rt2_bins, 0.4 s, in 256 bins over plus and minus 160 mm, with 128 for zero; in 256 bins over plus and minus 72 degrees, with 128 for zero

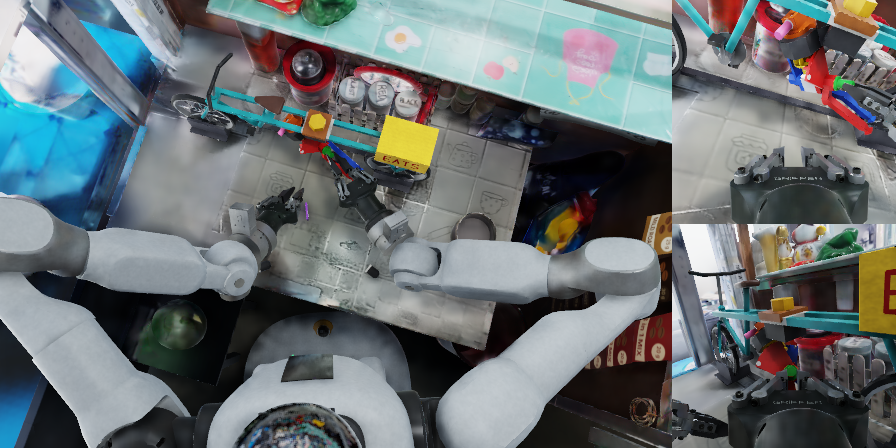R 495 -55 125, 85 49 -19, 47 -87 -13, 12. L 442 25 60, 63 -40 -66, -25 -92 31, 21. Camera 160 -41 1182, 17 -1 -98, -6 -100 0

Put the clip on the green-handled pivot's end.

0 128 128 128 128 128 128 255 98 122 125 147 139 143 199
